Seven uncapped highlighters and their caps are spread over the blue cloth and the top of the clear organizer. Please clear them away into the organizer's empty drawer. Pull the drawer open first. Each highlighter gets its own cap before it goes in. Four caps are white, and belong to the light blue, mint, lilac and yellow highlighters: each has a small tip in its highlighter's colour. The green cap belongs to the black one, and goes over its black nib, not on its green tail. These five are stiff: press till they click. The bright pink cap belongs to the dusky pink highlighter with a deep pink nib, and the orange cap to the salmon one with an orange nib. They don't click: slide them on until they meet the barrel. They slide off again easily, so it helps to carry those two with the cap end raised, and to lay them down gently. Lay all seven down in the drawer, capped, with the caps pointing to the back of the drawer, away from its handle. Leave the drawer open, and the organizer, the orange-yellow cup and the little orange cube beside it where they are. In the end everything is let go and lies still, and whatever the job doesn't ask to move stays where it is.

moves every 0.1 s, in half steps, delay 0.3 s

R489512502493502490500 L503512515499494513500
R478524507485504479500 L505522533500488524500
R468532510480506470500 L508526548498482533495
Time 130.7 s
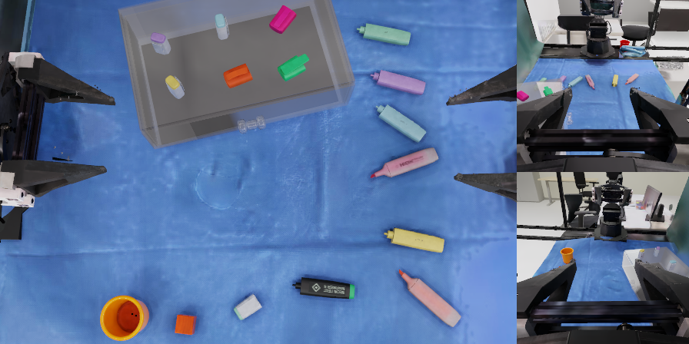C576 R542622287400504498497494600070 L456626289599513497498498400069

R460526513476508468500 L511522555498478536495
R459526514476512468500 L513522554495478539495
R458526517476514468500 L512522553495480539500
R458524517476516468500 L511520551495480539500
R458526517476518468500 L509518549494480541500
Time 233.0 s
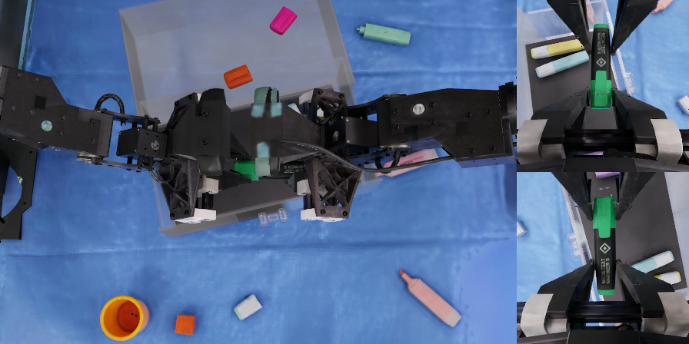C576 R504667290456590502501498600024 L490666289572570500501499400024

R478482500501500512490 L519476499499500488490
R478482500501500512490 L517476500500500490490
R477478499501500512490 L517476500500500490490
R477478499501500512490 L519476499500502490490
R479480497501500512490 L519476499499502488490
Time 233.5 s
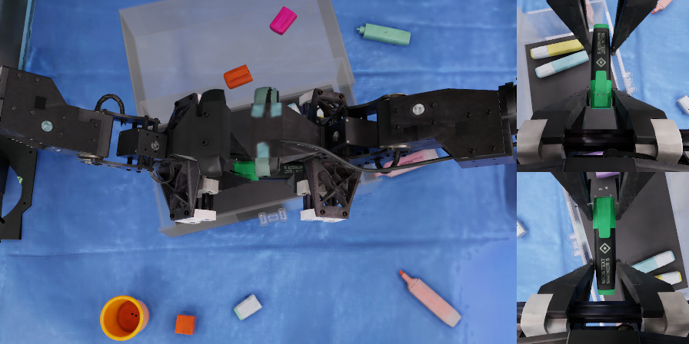C576 R504667290456590502501499600024 L490666289572570500501499400024

R477478499501500512490 L519476499499500488490
R477480499501500512490 L517476500500500490490
R478482500500500510490 L517476500500500490490
R477480499499500513490 L517476500500502490490
R479480497499500513490 L519476499500502490490
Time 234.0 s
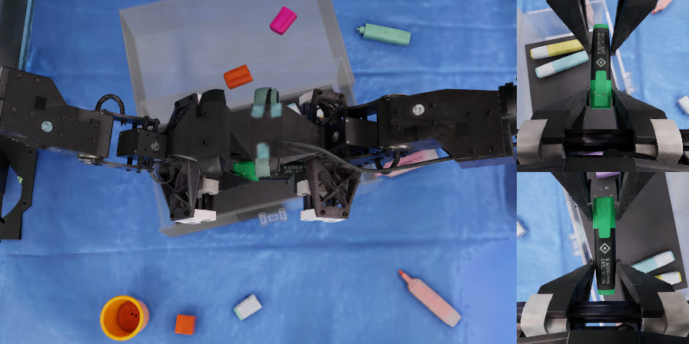C576 R504667290456590502501498600024 L490666289572570500501499400024

R477480499501500512490 L519476499499500488490
R478480500501500512490 L517476500499500488490
R478480500501500512490 L517476500500500490490
R477478499501500512490 L519476499500502490490
R477478499501500512490 L519476499500502490490
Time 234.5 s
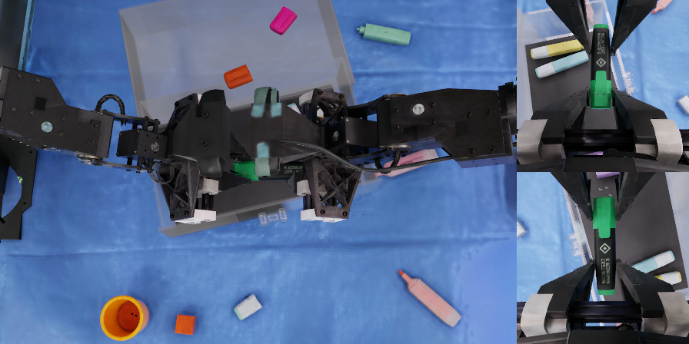C576 R504667290456590502501499600024 L490666289572570500501500400024

R477478499501500512490 L517476500499500488490
R479480497501500512490 L519476499499500488490
R479480497501500512490 L517476500500500490490
R477478499501500512490 L517476500500502490490
R477480499498500511490 L517476500500502490490
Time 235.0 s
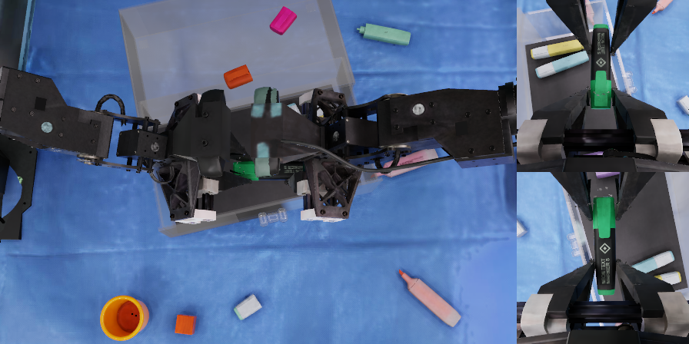C576 R504667290456590502501498600024 L490666289572570500501500400024

R479480497498500511490 L518476498498502489490
R479480497501500512490 L517476500498500489490
R478480500501500512490 L517476500500500490490
R478480500501500512490 L517476500500500490490
R477478499501500512490 L517476500500502490490
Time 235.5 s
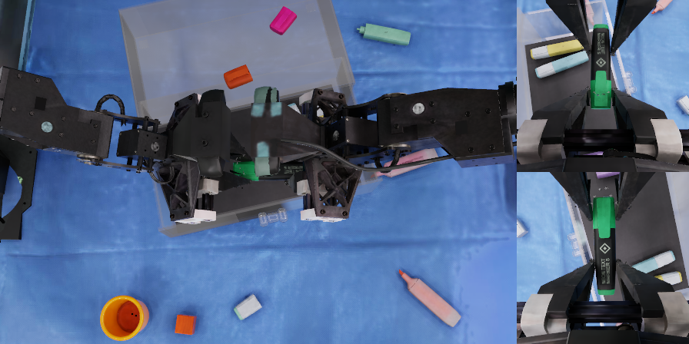C576 R504667290456590501501499600024 L490666289572570500501499400024

R477478499501500512490 L517476500500502490490
R478480500501500512490 L517476500500500490490
R478480500501500512490 L517476500500500490490
R477478499501500512490 L517476500500500490490
R480480499501500512490 L517476500500502490490
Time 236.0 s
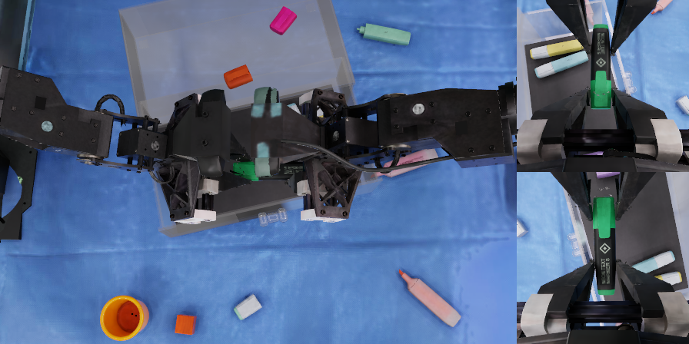C576 R504667290456590501501499600024 L490666289572570500501499400024

R479480497501500512490 L517476500500502490490
R477478499501500512490 L517476500500502490490
R477480499501500512490 L517476500500500490490
R478480500501500512490 L517476500500500490490
R478480500501500512490 L517476500500500490490
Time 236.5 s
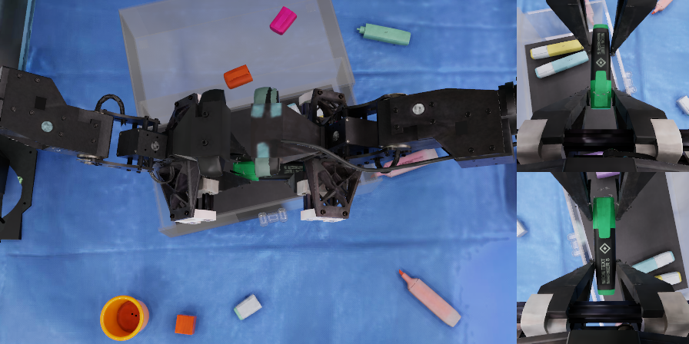C576 R504667290456590501500499600024 L490666289572570500501499400024

R479480497501500512490 L517476500500502490490
R479480497501500512490 L517476500500502490490
R478480500501500512490 L517476500500502490490
R478480500501500512490 L517476500500500490490
R478480500501500512490 L517476500500500490490
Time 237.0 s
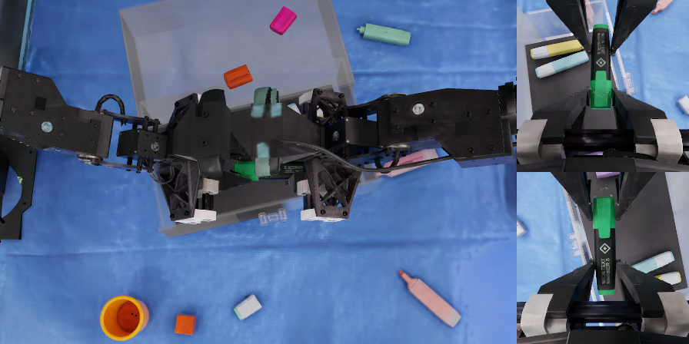C576 R504667290456590502500498600024 L490666289572570500501499400024

R478480500501500512490 L517476500500500490490
R478480500501502512490 L517476500500500490490
R478480500501502512490 L517476500500502490490
R479480497499500513490 L517476500500502490490
R479480497499500513490 L517476500500502490490
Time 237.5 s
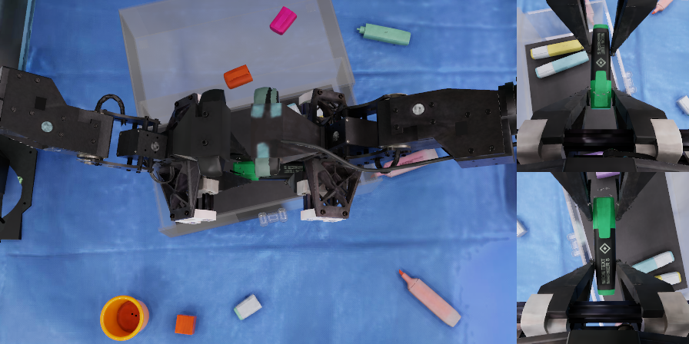C576 R504667290455590502500498600024 L490666289572570500501499400024

R479480497499500513490 L517476500500500490490
R480480499501500512490 L517476500500500490490
R478480500501500512490 L517476500500500490490
R478480500501500512490 L517476500500500490490
R477480499501500512490 L517476500500500490490
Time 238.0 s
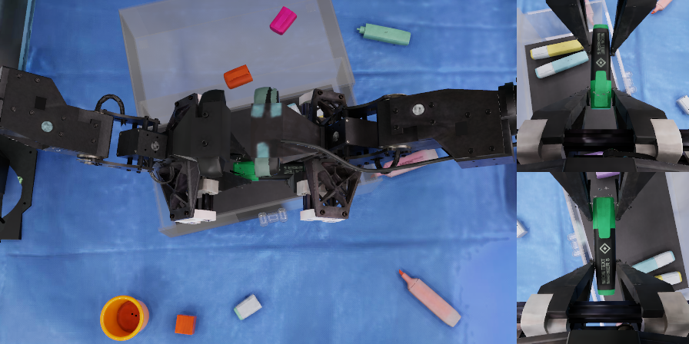C576 R504667290455590502501499600024 L490666289572570500501500400024

R477480499501500512490 L517476500499500488490
R479480497500500510490 L517476500498500489490
R479480497499500513490 L517476500499502491490
R479480497500500510490 L517476500499502491490
R480480499501500512490 L517476500499500488490
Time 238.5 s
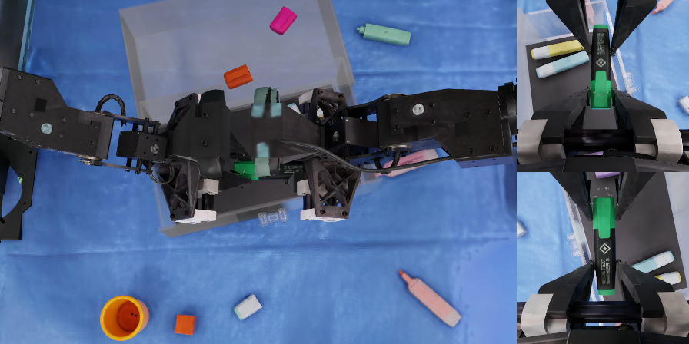C576 R504667290455590502501498600024 L490666289572570501501500400024

R480480499501500512490 L517476500498500489490
R478480500501500512490 L517476500500500490490
R478480500501500512490 L517476500500500490490
R488490501502500506490 L508488502501500494490
R500502500500500500490 L501500502501500502490
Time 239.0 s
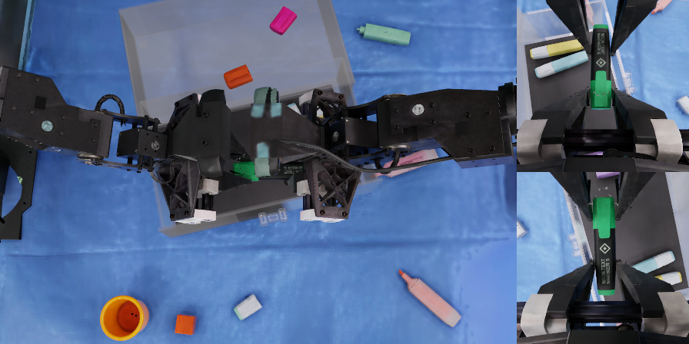C576 R503667290455590501501499600024 L490666289572570500501499400024

L503500501500500500521
L503498501500500500521
L503498501500500500517
hold
hold
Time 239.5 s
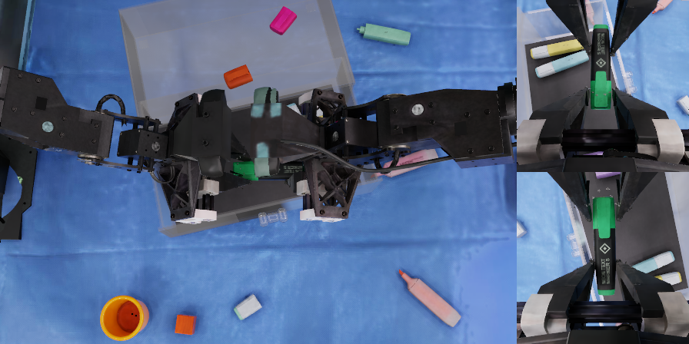C576 R503667290455589502501499600024 L490666289572570500501499400041

hold
hold
L474492501500498500500
L452482501498498497500
L444478482491496501500
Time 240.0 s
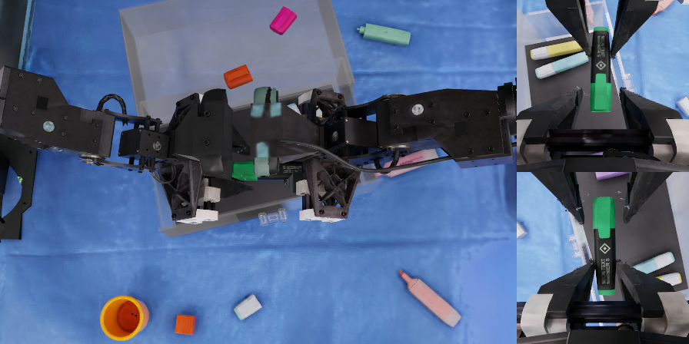C576 R503667290455589502501499600024 L491666289572570500501499400043

L451482463487494506500
L473492439485492513500
L489500423487494516500
R507500500499506498490 L505500419491492516500
R514500500498510494490 L511502420494490516500
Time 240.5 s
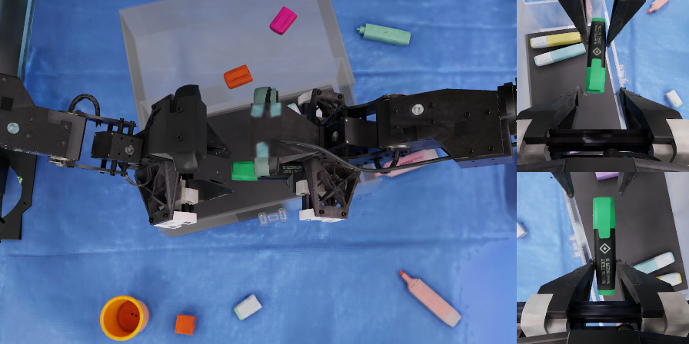C576 R503667290455589502501499600024 L483662284570572499507492401043

R493502500496524491490 L512502419497486514500
R467500498495534489490 L514504421501484512500
R447500493496538491490 L513514423506480508500
R442500489497538492490 L512526429507478507500
R442500489499540496490 L512540439512476504500
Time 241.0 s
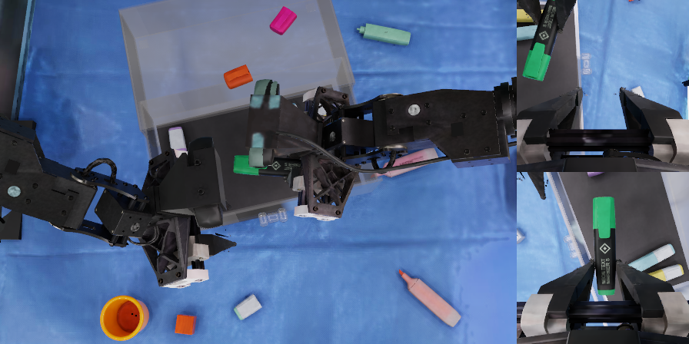C576 R502668291460591505516501599024 L485663267561579501519486403043

R443498491501540497490 L510550447515474504500
R443496491502540499490 L508560456517474500500
R444496492503540501490 L508562463519476496500
R444494492503540505490 L506566467522476493500
R446492491505540507490 L507564468521478488500
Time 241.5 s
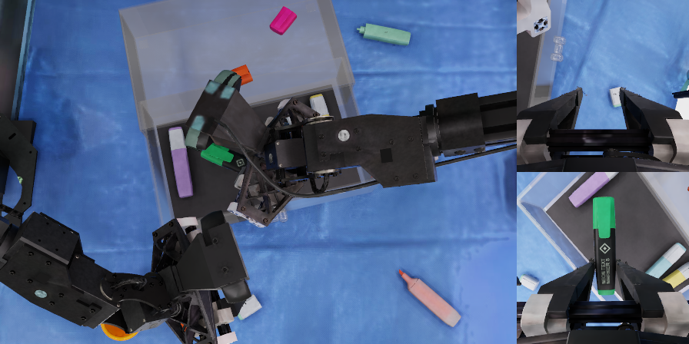C576 R489669291467593516549503587024 L487672253556581518540493409043

R453496491503540508490 L506560469520480484500
R460500491502540506490 L507554471518482480505
R471510493499540506490 L506530481513490487500
R482520495495540503490 L503508493507496493500
R491528494492540503490 L504492502504498495500
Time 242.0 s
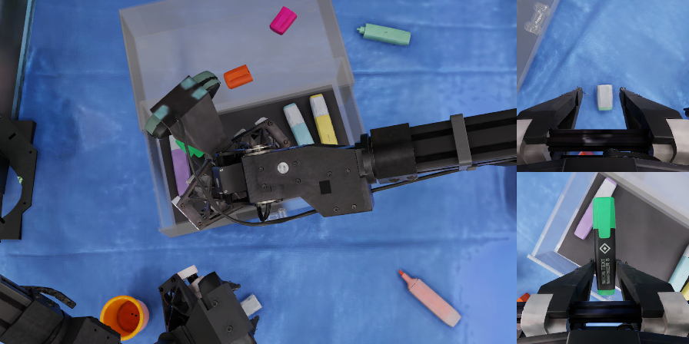C576 R478671290471592526575505566024 L489688245557573538556500417045

R498532494491540501490 L503490505
R498534497491540501490 L503488505
R497534502491540504490 L502490506
R491530518498530508490 L501490504
R488522532506518513490 L501492502
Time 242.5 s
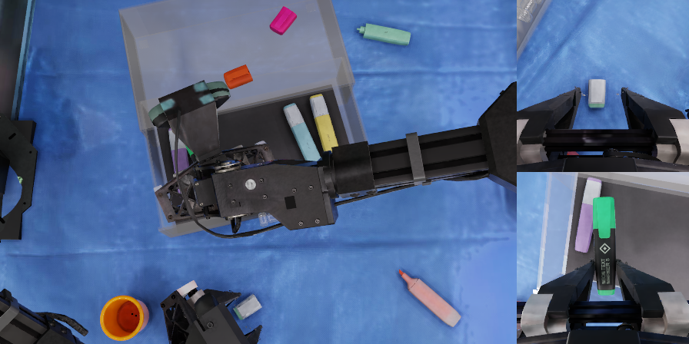C576 R476681290480594528594510534024 L489690244558570541557501418047

R485512539509510513490 L500494500
R493510536508506509490 L500494500
R499514527508504504490 L500494500
R504514519508502502490 L500494500
R505514514508502502490 L498496501
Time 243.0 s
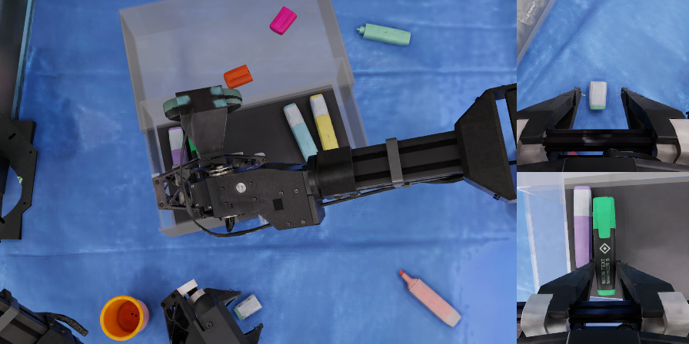C576 R472686294476592532596517523024 L489690244559569542557501418047

R505512511508500502490
R505510514508500502490
R503510512507500500490
R504510509506500501490
R507504507
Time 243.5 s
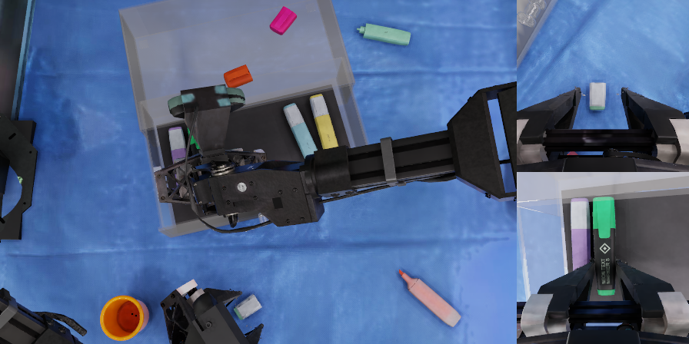C576 R472690297474590535596519522024 L489689244559569542557501418047

R506498505
R506494505503500498514
R508494504503500498507
R506492505504500499506
R505492504
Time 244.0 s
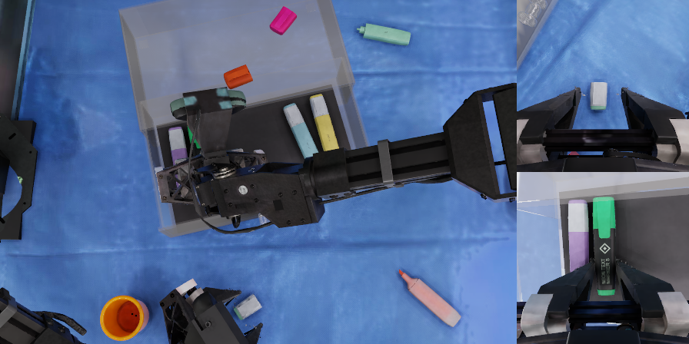C576 R471692297473589536596520522024 L489689244559569542557501418047

R505492504
R504492502
R500492500
R500490500
R499490498
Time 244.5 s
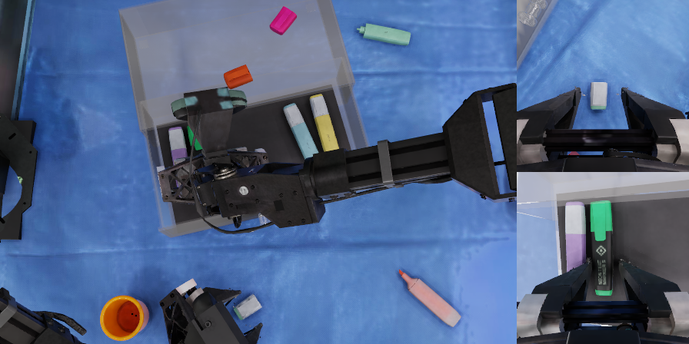C576 R472693298474589538596518522031 L489689244559569542557501418047

R499492498
R499492498
R500494500
hold
hold
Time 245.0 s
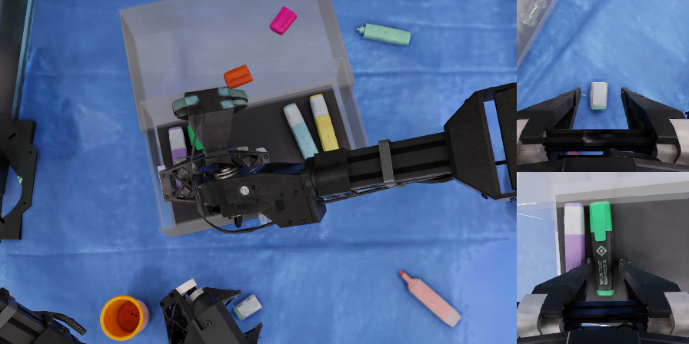C576 R472692298474589538596518522031 L489689244559569542557501418047

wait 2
R494488499
R490476500
R486452497
R481430496
R486408490495484503500
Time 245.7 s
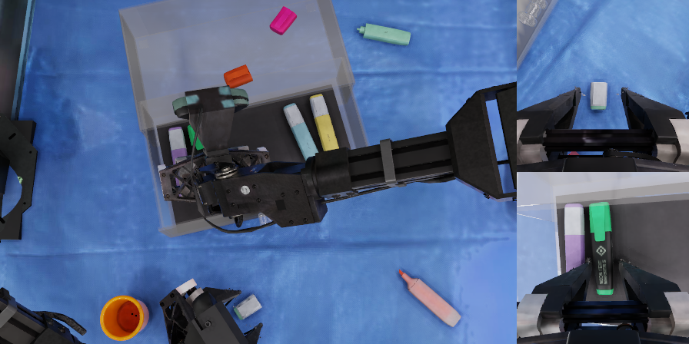C576 R473691299475589539596518522031 L489689244559569542557501418047

R491398487493468505500
R507404495492458503500
R528426512492458498500
R547464531493464493500
R559488547493470490500
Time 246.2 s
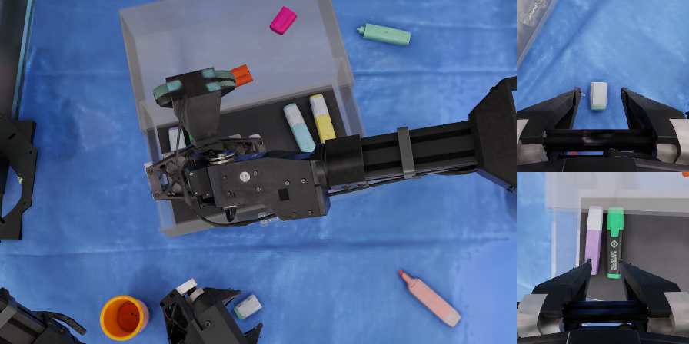C576 R471673296469590532591518537031 L489689244559569542557501418047

R563500549495472489500
R564504551493474490500
R565506550494476492500
R564508548494478495500
R563506549495478496500
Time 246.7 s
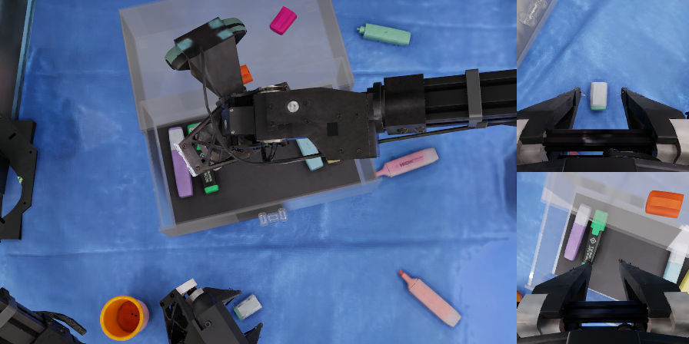C576 R484668305469593520579513559031 L489689244559569542557501418047

R563506549493480497500
R564508548494482499500
R563510549496482501500
R562512548497482502500
R562510548498484504500
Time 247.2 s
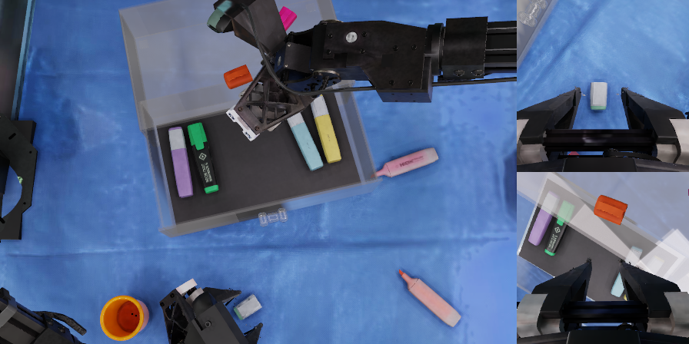C576 R499667317470594512568513572031 L489689244559569542557501418047

R562510548498486504500
R563512549498488504500
R563514549499490506500
R562512548500490507500
R560512549503492508500
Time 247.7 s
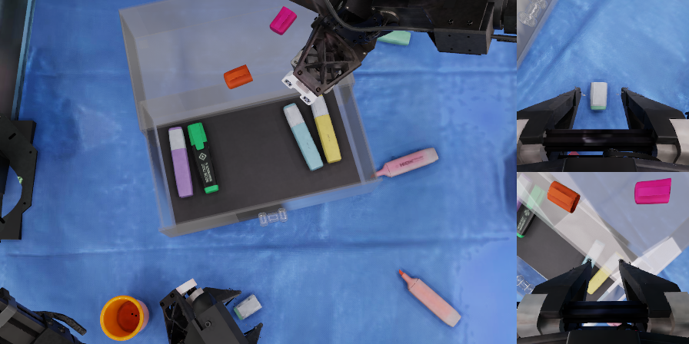C576 R513667328466594508557514581031 L489689244559569542557501418047

R563514549503494508500
R562514548506494508500
R560514549506496508500
R560514549508496509500
R561516550507498507500
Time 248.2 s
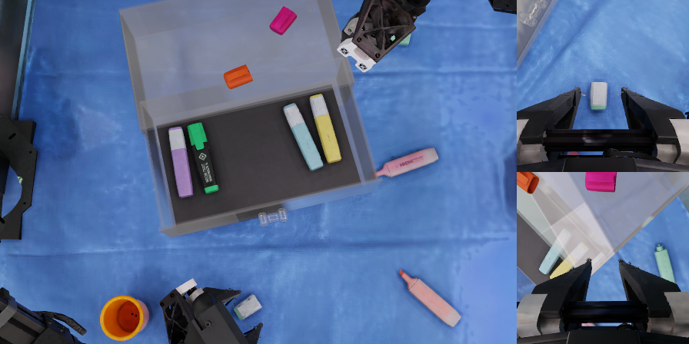C576 R528666339459591509549513586031 L489689244559569542557501418047

R561520550509498506500
R561528550511496505500
R550550541510490500505
R540568533507486495505
R521560517499492496500
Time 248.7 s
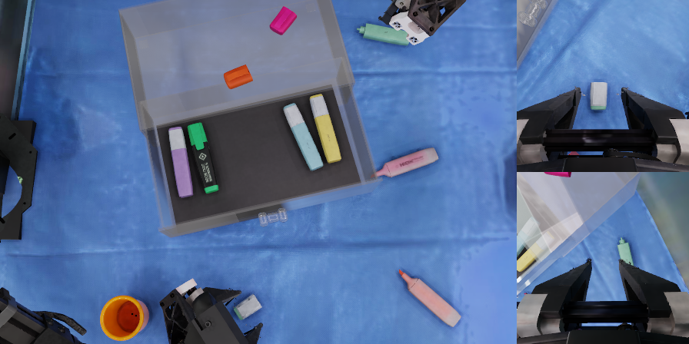C576 R542667350453587516543506590031 L489689244559569542557501418047

R508568504495492493507
R500570500494488492507
R501574497494488492505
R502562496493492493500
R502556496491496494506
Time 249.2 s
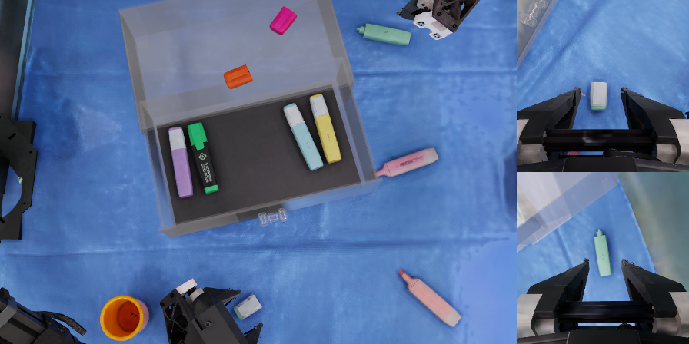C576 R547675355453587517533499595041 L489689244559569542557501418047

R501552494493496493506
R499550496494496495500
R499546496494496495500
R501544494492496496500
R503544493492496496500
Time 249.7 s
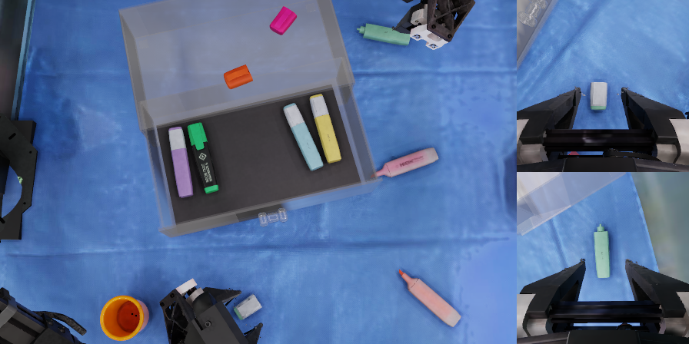C576 R547682355455588514526498597047 L489689244559569542557501418047

R501544494494496495500
R502540496494498495500
R502534496493500497500
R501528494493502497500
R501526494493502497500
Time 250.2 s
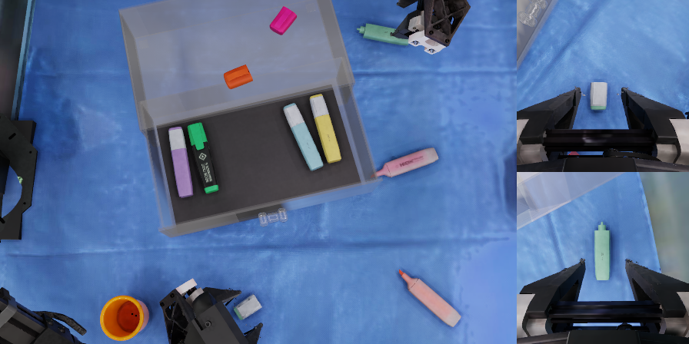C576 R547686355456589512522498598047 L489689244559569542557501418047

R503528493492502496500
R503528493492502496500
R502520496
R501510497
R500504500
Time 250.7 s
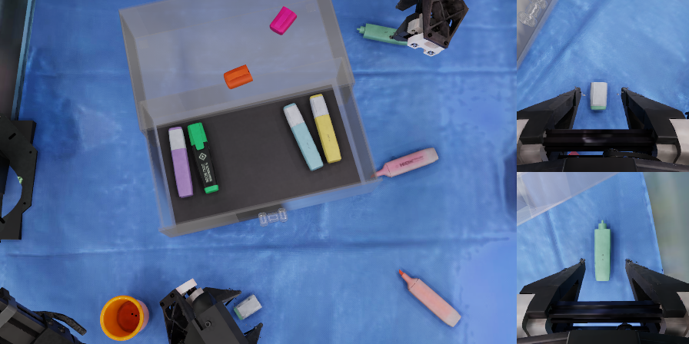C576 R548688355457590510522499598047 L489689244559569542557501418047

hold
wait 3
R492518503 L499520506500502500500
R485538503501502502500 L496540508
R485538503 L497544509
R487526499 L498540508
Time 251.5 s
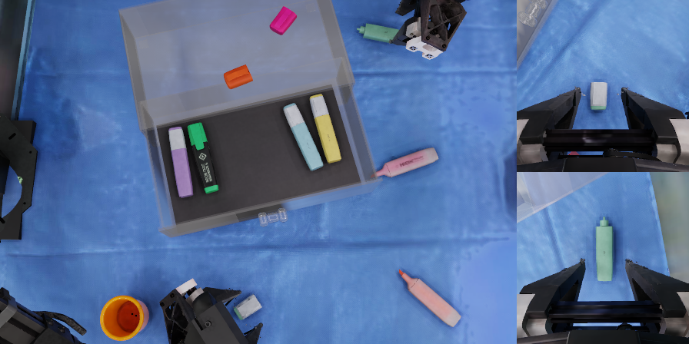C576 R548690354458590509523501597047 L489689244559569541557500418047

R492514496500496500495 L498528508502502503495
R494504495500496500495 L498520508502500503495
R494500495 L498514511
R495498496 L498514511
R495498496 L498514511
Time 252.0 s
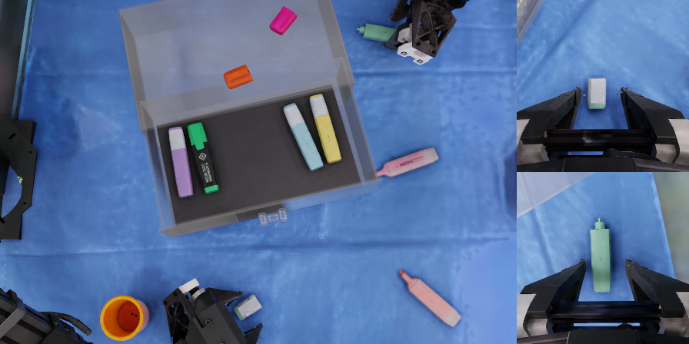C576 R547696355457590510525501597044 L489694244561569539555499417044

R495498496 L500514510
R495498496503496501460 L498510508501500502460
R495500496503498501460 L499506506501500502460
R497500499500500500471 L499502503501500502470
R500500500500500500478 L500502500500500500479
